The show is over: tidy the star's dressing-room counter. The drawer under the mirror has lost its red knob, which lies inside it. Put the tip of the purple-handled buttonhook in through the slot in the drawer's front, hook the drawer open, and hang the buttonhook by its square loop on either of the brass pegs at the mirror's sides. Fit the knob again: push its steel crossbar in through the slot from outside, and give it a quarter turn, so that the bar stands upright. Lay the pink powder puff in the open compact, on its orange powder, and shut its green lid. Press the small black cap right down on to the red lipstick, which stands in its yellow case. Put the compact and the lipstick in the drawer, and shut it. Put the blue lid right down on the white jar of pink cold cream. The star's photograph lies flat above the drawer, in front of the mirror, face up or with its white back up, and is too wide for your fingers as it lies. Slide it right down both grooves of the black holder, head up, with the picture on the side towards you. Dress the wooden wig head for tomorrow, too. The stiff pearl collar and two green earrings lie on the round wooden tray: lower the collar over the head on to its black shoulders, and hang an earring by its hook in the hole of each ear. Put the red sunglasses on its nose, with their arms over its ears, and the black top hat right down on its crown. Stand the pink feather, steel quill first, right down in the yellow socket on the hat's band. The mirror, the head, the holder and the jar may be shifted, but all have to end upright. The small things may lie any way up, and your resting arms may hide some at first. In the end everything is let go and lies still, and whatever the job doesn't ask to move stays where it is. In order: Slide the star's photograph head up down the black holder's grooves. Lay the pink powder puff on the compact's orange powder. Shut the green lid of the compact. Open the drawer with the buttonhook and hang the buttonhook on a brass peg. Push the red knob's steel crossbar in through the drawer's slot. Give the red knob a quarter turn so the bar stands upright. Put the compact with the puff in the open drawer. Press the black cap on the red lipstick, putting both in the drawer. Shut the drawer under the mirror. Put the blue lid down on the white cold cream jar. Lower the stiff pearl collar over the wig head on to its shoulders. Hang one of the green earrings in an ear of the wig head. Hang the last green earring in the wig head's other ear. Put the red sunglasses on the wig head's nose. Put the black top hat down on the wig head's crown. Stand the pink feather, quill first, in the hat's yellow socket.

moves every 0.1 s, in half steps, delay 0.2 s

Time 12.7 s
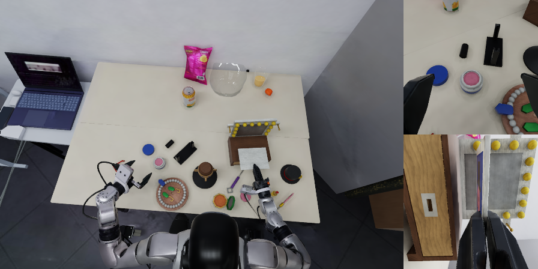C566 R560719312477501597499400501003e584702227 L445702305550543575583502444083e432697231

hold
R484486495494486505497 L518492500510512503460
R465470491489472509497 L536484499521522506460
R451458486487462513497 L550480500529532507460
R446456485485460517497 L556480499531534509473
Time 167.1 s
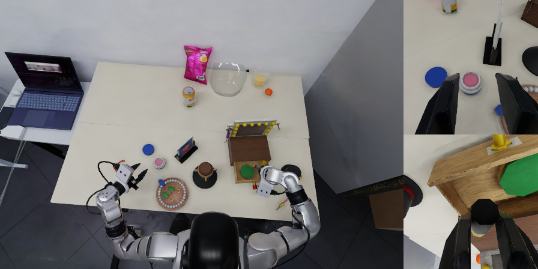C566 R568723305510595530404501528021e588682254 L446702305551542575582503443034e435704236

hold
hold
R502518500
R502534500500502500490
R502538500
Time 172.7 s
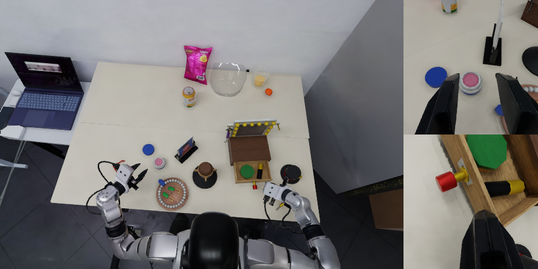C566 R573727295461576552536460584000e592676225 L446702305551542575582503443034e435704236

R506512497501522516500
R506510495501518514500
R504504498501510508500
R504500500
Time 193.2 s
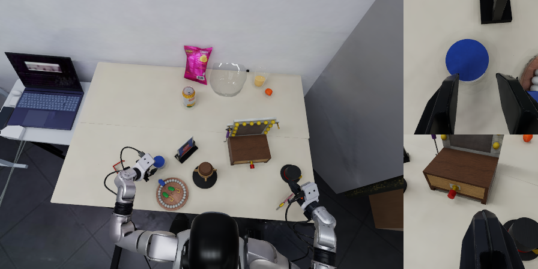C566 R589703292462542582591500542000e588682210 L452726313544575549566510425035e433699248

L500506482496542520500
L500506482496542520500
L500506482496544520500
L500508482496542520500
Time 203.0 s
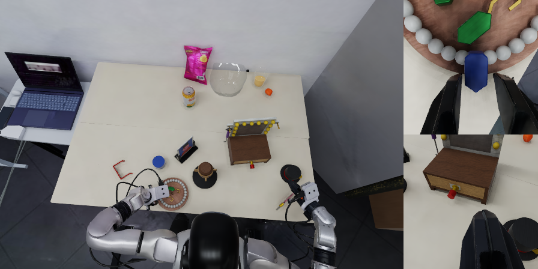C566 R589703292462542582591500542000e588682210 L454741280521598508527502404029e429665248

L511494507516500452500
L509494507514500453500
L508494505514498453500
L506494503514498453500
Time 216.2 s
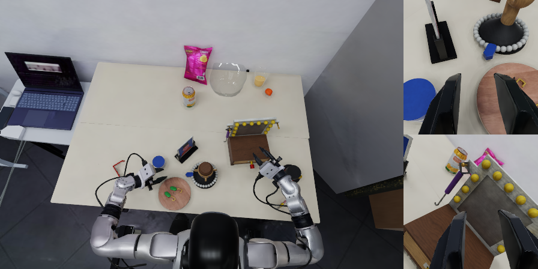C566 R556692320444517581558439554030e590690236 L463719303577549542549498413031e427680242

R426488507519478484500 L461448515509470493500
R424488505519476482500 L459444516512468495500
R420490501519476482500 L453442516512466497500
R428490498519478484500 L457448514510470497500
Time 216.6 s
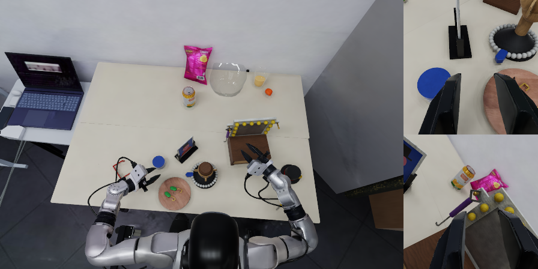C566 R544690322435514575546429553030e588692243 L457713304570546555563497423031e426676236

R427492494519478482500 L453446514510468501500
R421488491522474482500 L447448509508466503500
R431488492519478484500 L450456506506470503500
R431492488519476484500 L470468507506482501500
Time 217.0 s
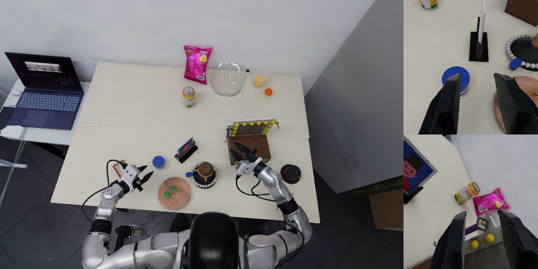C566 R532688322427512567533420550030e586694250 L450707304558544569576500435031e427674230

R427492488521476482500 L486484505504492500500
R435492488519478484500 L490492501
R436496484521478482500 L490496501
R430496478524474480500 L490496501
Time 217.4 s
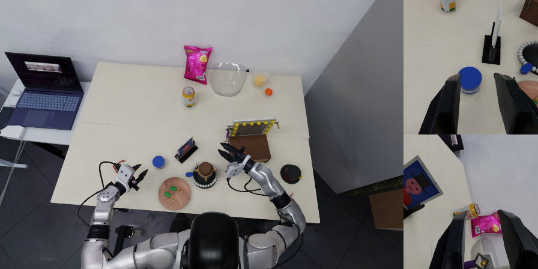C566 R519686320419511558519412544030e582694256 L446703305551543574582503442031e427674227

R440494481521478484500 L490496501
R440498479521478484500e473504531 L492496501
R431498474522474482500 L494496501
R419496465530468479500
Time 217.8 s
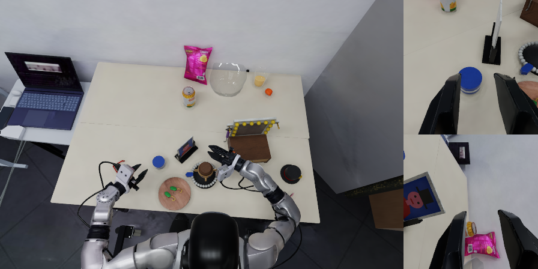C566 R509685318414513549505406535030e578694262 L446702305551543575582503443031e427674227

R422504463532468475500
R426510458532468475500
R428512458530468475500
R434516456530468475500
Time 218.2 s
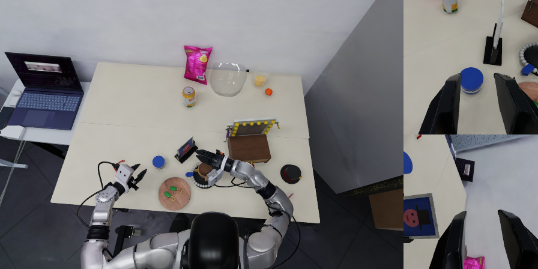C566 R497685312408517536490402519030e573694267 L445702305550542575582503443031e427674227

R438518455530470475500
R444522455532470475500
R448526456532470475500
R452530456532468473500
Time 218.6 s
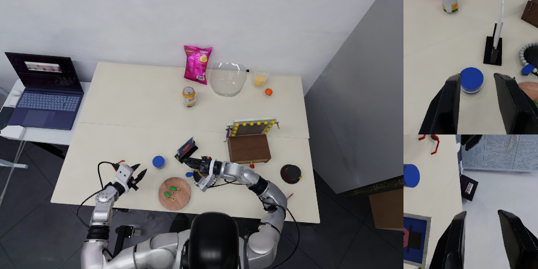C566 R486688305406524522475403499030e568692272 L445702305550542575582503443031e427674227

R456530456532468475500
R460532457532470475500
R464536459534470475500
R471538462534470473500
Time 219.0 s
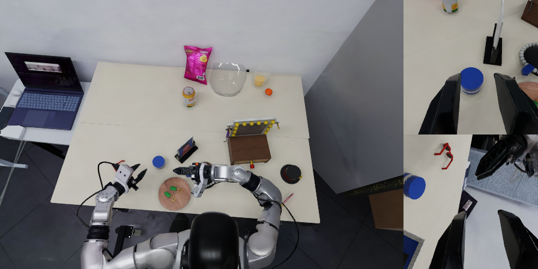C566 R478693298407535511463410477030e562689276 L445702305550542575582503443031e427674227

R475540464534470473500
R479544468532472473500
R483544469532472473500
R488546475534472473500
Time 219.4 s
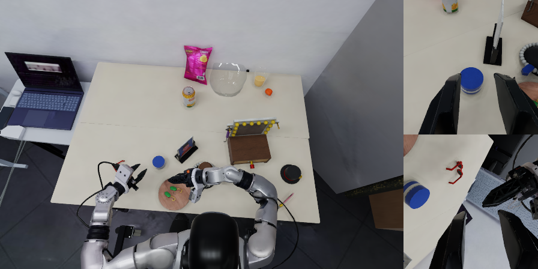C566 R473700291412548503456422455030e557686279 L445702305550542575582503443031e427674227

R492546479534472473500
R495550484534474473500
R499550488534474471500
R503550492536476471500
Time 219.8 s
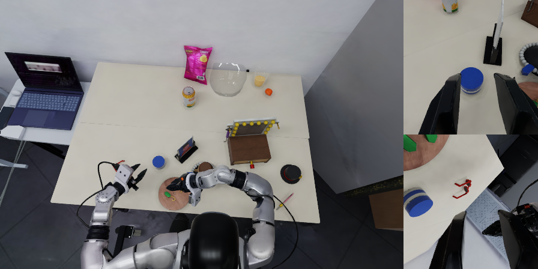C566 R472708286421561499454439435030e553683280 L445702305550542575582503443031e427674227

R506550495536476471500
R508550501536476471500
R510548505536476471500
R515546513534478473500
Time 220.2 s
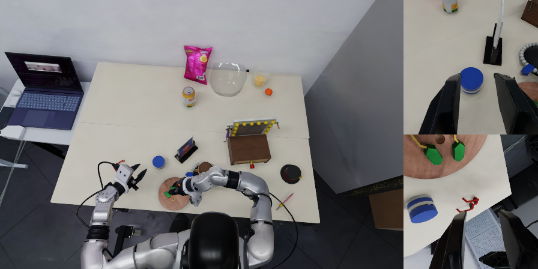C566 R472717284432573501457461419030e548681281 L445702305550542575582503443031e427674227

R515542515530482475500
R511534515526484480500
R509526513522488482500
R507520513519490486500
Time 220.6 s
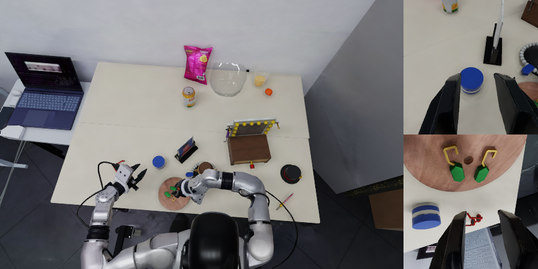C566 R474725285442582506463481409030e544679282 L445702305550542575582503443031e427674227

R507516511517492488500
R505514512515492491500
R505512512515492491500
R505512512515492491500
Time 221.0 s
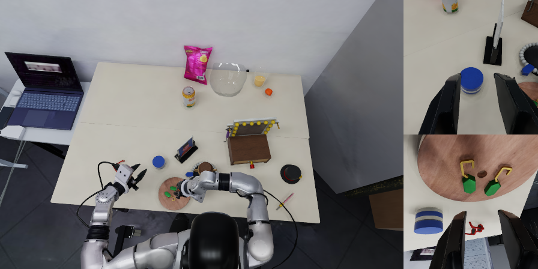C566 R476729286448585510467491406030e542679282 L445702305550542575582503443031e427674227

R503508512513494491500
R501502508509496493500
R499498508508498497500
R501498506
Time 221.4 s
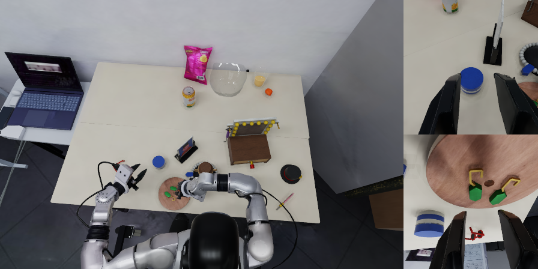C566 R477732287452586513470497405030e541679282 L445702305550542575582503443031e427674227

R499498506
R499498506
R499496506
R498496504
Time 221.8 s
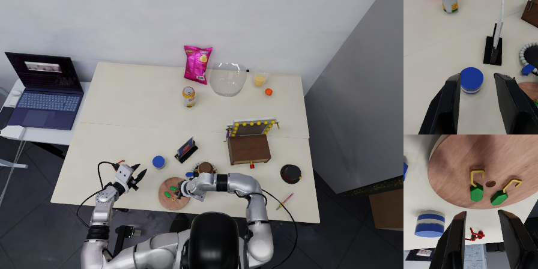C566 R477732287452587514470499405030e541678282 L445702305550542575582503443031e427674227

hold
hold
hold
R488520503
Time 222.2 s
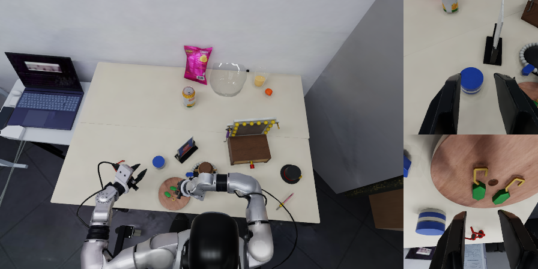C566 R477732288452586515470500405030e540678281 L445702305550542575582503443031e427674227

R476540506500502498500
R475548510
R481544514
R487534513
R489528509
